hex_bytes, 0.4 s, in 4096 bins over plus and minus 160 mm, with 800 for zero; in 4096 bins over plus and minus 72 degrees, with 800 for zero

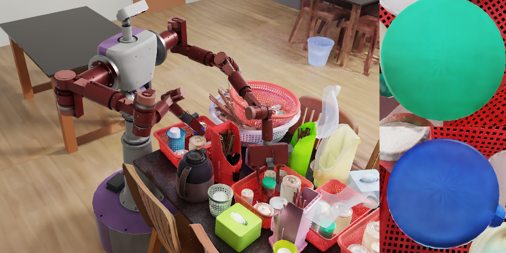R 39 1176 1696, 50 79 37, 60 0 -80, 74. L 330 1182 1320, 4 90 -43, -99 0 -11, 73. Camera 1281, 0 56 83, 100 0 0

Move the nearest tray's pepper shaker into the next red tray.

8347F25D48227E67C133A7E07D74C380280580B338
